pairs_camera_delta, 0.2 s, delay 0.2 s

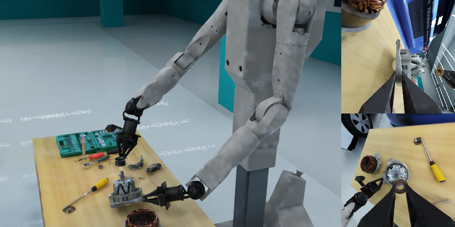R -200 174 1665, -21 93 -29, -62 11 78, 23. L -102 343 1588, -97 19 17, -18 -98 2, 14. Base. Camera 926, 0 -94 -34

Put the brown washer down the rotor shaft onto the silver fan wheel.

R: position x=+4 y=+15 z=-13 rotation rx=+0.1 ry=-0.5 rz=-0.1 grip=-23 | L: position x=-1 y=-2 z=+0 rotation rx=+0.0 ry=+0.0 rz=+0.1 grip=-14
